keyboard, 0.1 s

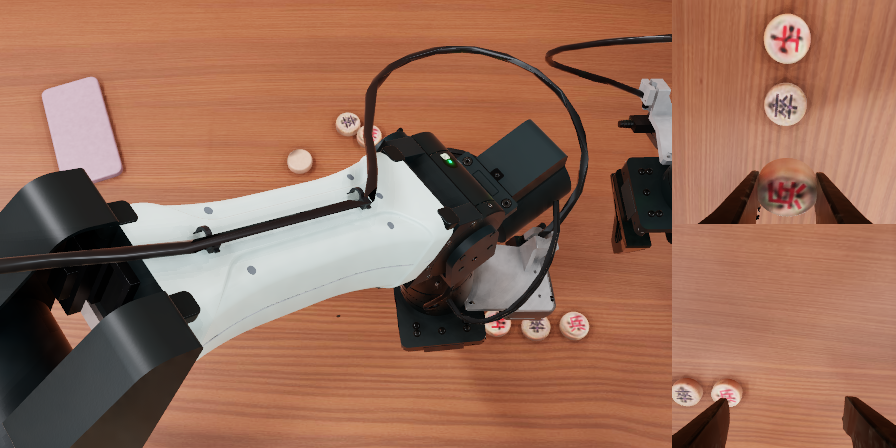R 281 622 291, -3 100 0, 100 3 2, 57. L 88 644 231, 14 99 6, 7 6 -100, 23. Camera 707, 0 90 44, 100 0 0

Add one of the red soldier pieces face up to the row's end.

L> r1 x23
